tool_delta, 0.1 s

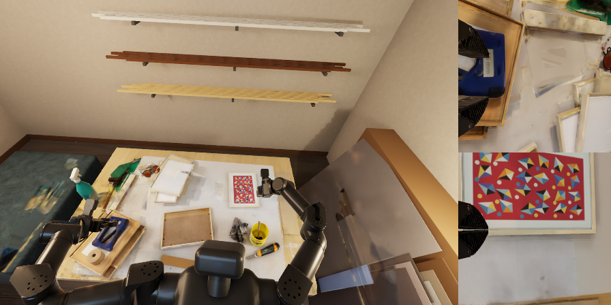R 247 1137 724, -1 93 38, 100 1 1, 0. L -627 1093 501, 18 83 53, 98 -8 -20, 51. Camera 1241, 3 71 70, 100 -4 0

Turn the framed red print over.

R500500500500500500513 L506502494500501500501
